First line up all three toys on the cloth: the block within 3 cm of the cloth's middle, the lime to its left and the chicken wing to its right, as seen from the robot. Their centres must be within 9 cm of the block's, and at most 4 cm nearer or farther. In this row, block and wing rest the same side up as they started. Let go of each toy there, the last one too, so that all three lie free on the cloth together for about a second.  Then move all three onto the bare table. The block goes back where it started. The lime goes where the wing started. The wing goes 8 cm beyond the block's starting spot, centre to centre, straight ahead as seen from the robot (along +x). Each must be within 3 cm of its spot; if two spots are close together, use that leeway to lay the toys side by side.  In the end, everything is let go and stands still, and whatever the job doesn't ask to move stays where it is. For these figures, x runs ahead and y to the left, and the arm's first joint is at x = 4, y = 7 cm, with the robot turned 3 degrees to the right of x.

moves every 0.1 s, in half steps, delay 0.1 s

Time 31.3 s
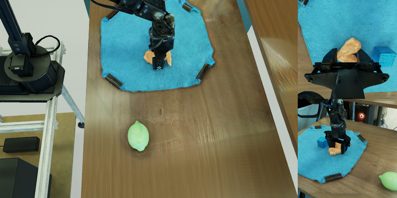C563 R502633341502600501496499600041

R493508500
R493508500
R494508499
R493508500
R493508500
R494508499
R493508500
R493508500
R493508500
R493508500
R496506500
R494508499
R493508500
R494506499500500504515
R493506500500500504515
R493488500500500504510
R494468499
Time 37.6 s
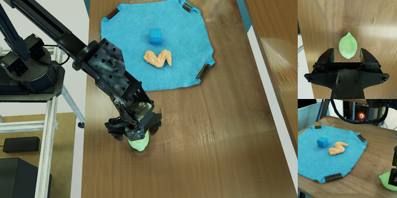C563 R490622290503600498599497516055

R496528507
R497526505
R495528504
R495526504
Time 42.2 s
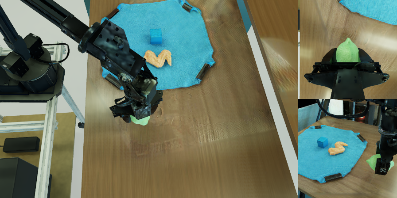C563 R492621302502600500593498537043

R505494571500466500500
R503496563499472502500
R505496564500470500500
R506496570500466500500
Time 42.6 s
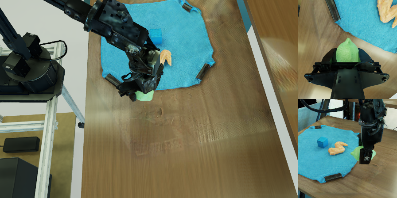C563 R493620314501600501585498553043

R505496560498472499500
R505498564500470500500
R503498570499466502500
R503498560499470502500
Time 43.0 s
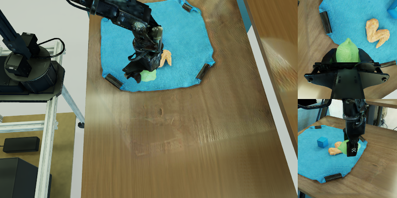C563 R495620326501600502574498567043

R501498562497470501500
R504498569498466499500
R505498560498470499500
R503498560497468501500
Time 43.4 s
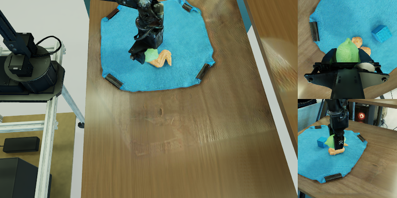C563 R495620339500600502560498580043

R506500567497466501500
R506500558499470502500
R505502560499468502500
R507502565497466501500
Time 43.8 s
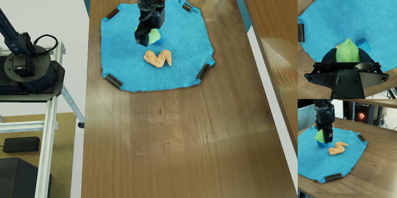C563 R497620350501600503544497590043

R504502559496470502500
R503508560498470503500
R507512565496466502500
R505512557496472502500
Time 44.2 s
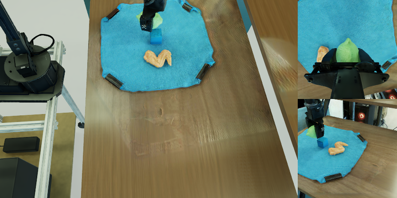C563 R498620362501600503526497597043

R502520550496472502500
R501524543496472502500
R503526537497476501500
R503526525497482501500
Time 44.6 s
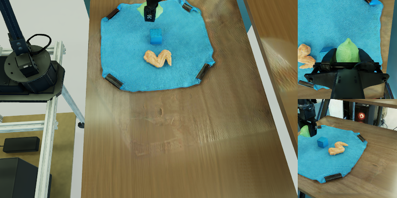C563 R498623372499600502509498600043

R502526515497484501500
R502524508498486499500
R501522506498488499500
R499516502497492501500
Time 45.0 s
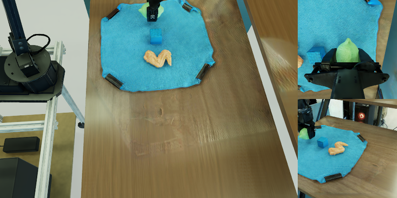C563 R499627376500600503500497600043

R498516499496494502500
R501518498
R500518500
R499518497497494501500
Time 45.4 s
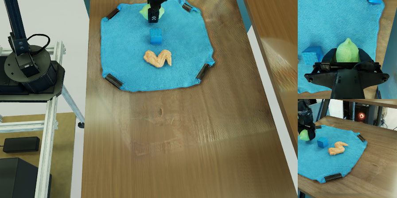C563 R500629377500600503498497600043

R498512496
R498508496
R498506496
R498506496
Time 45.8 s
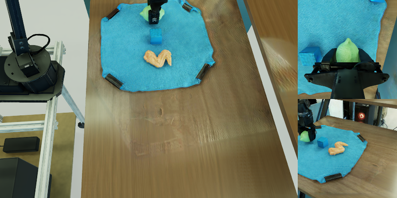C563 R500631377500600503496497600043

R498504496
R498504496
R498506496
R498504496
R498504496
R498504496
R499504497
R499504497
R498504496
R498504496497498501514
R499502497498498499513
R498482496497498501509
R498462496
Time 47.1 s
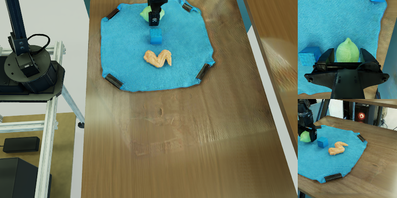C563 R500631377500600502496498600054

R500444481
R504426467
R506446445
R510470424
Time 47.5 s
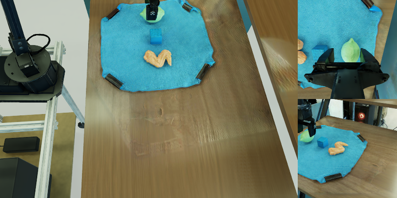C563 R499622374498600501494499600055

R509486414
R503492438
R502496440
R502500428498502499500
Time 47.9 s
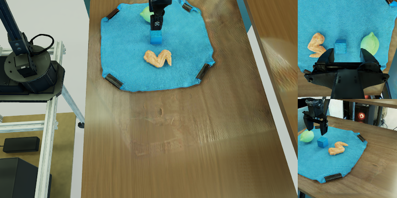C563 R501619362500600502494498600055

R501500430
R503504431498506499500
R502510440
R500512446
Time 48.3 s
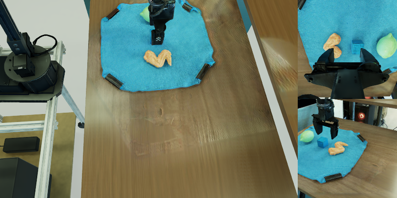C563 R501620351499600501495499600055

R500514458
R498518468
R497518475
R498516480
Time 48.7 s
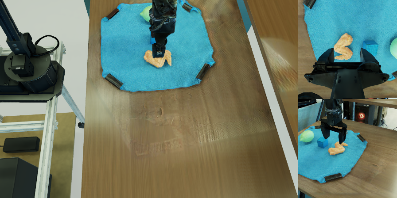C563 R502623344501600501496499600055

R499510483
R497514489
R497518493
R496522495
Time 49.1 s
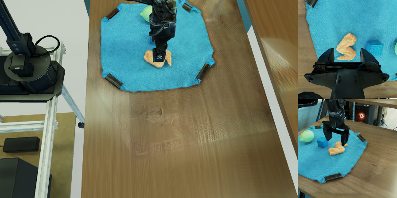C563 R502624342502600501496499600055

R495520492
R495514492
R497508493
R497506493
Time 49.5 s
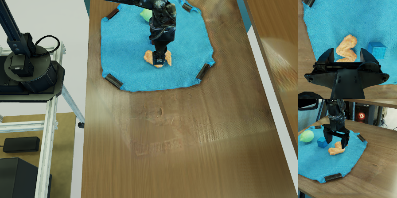C563 R502626342502600501496499600055

R497504493
R497506493
R496504495
R496504495
R497504493
R497504493
R496504495
R497504493
R497504493
R497504493
R497504493
R496504495
R497504493
R497514493499502502500
R497522493
R495524492499504502500
R495520492
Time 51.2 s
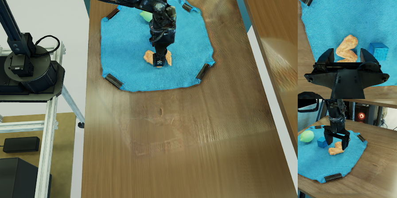C563 R502629342502600501496499600055

R497518493
R497518493
R494520494
R496516495
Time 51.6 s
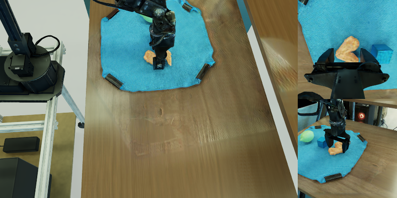C563 R502631342503600501497499600055

R496512495
R496508495
R496504495
R496504495
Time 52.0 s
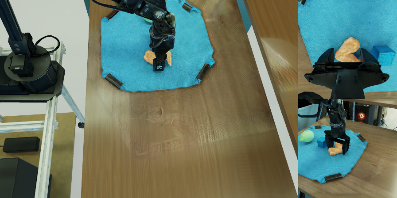C563 R502633342502600501497499600055

R496504495
R496504495
R496504495
R496504495
R496504495
R497504493
R496504495
R496504495
R496504495
R496504495498502503494
R496504495499500502494
R496504495499500502488
R496504495499502502488
R496504495499502502488
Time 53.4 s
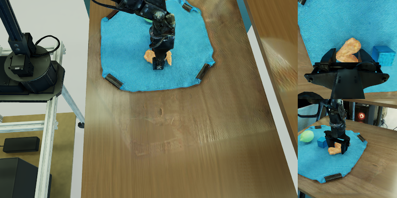C563 R502633342502600501497499600044

R499504494499500502488
R499504494499500502488
R496504495499502502494
R496504495499500502494
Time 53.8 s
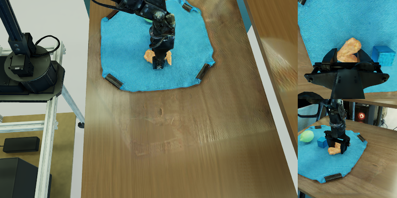C563 R502633342502600501497499600041

R496504495499500502494
R498502496499500502504
R499502494
R496504495
R496504495
R497502493
R496504495
R496504495
R496504495
R498504496
R497504493
R496504495
R496504495
R498502496
R496504495
R497484493
R496464495
R505460470499498502500
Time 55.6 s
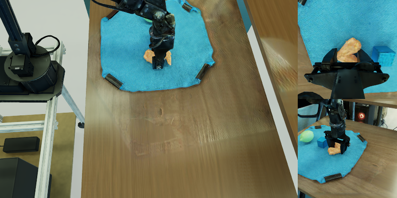C563 R501632342500600501497499600041

R519456446498492499500
R517468447
R515482441498498499500
R517490431500492500500
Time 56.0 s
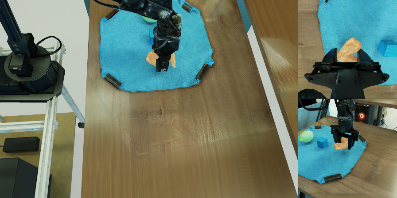C563 R504626335500600500493500600041

R522492419500492500500
R510502443
R510504443498498503500
R515502434499492502500
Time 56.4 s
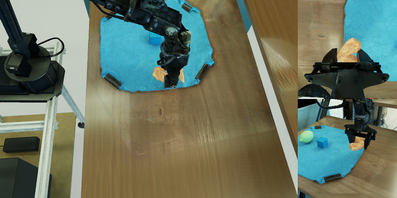C563 R508624323502600500487501599041

R521502421501494503500
R508504441
R508506441501498503500
R514504431499492502500
